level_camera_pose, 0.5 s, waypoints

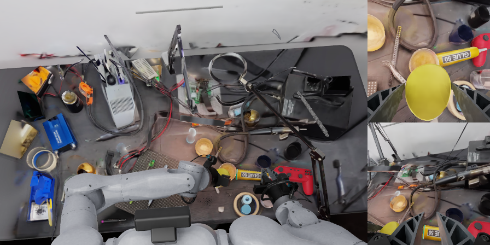R 266 1117 299, -17 56 81, 98 17 8, 15. L 124 1234 304, 45 86 25, 86 -34 -38, 63. Camera 1335, 0 92 39, 100 0 0
R567779325483556581598517508015 L531809326545586525586466462063

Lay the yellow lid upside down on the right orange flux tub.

R567779324484556581598517508016 L533811326532590530584487448022
